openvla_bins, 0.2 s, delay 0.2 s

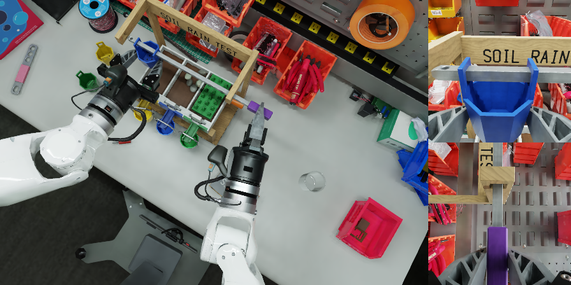R 104 -65 653, 24 -95 17, 0 -17 -98, 18. L -150 -200 720, 47 -78 42, 87 48 -8, 47. Camera 921, 0 -18 -98

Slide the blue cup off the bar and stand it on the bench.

147 139 126 128 128 128 0 128 128 128 128 128 128 105
